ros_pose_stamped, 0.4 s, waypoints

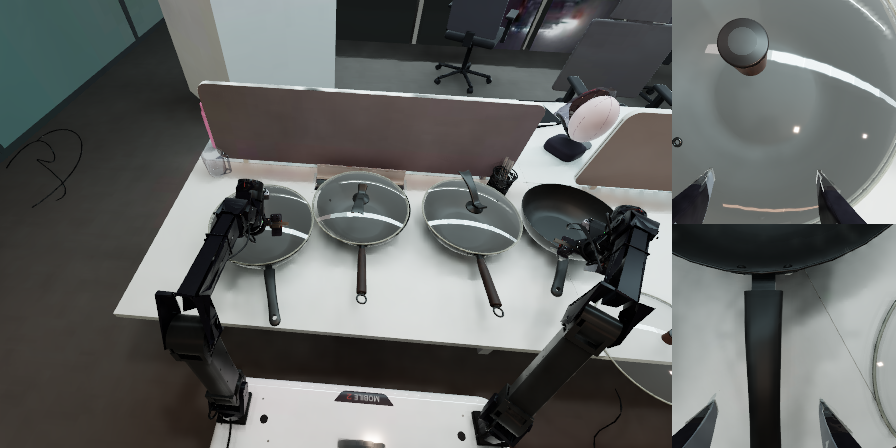R 397 -582 144, 28 -16 -95, -49 -87 0, 60. L 421 307 169, 50 6 -86, 13 -99 1, 61. Camera -113 72 874, 63 2 -78, 7 -100 2
right_pose: {position: {x: 0.3971, y: -0.5818, z: 0.1444}, orientation: {x: 0.954, y: -0.250, z: 0.157, w: 0.042}}
right_gripper: {position: 0.0602}
left_pose: {position: {x: 0.4210, y: 0.3073, z: 0.1694}, orientation: {x: -0.963, y: -0.066, z: -0.263, w: 0.011}}
left_gripper: {position: 0.0612}

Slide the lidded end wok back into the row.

right_pose: {position: {x: 0.3970, y: -0.5817, z: 0.1447}, orientation: {x: 0.955, y: -0.250, z: 0.156, w: 0.042}}
right_gripper: {position: 0.0610}
left_pose: {position: {x: 0.2623, y: 0.2576, z: 0.1432}, orientation: {x: -0.974, y: -0.151, z: -0.167, w: 0.030}}
left_gripper: {position: 0.0619}
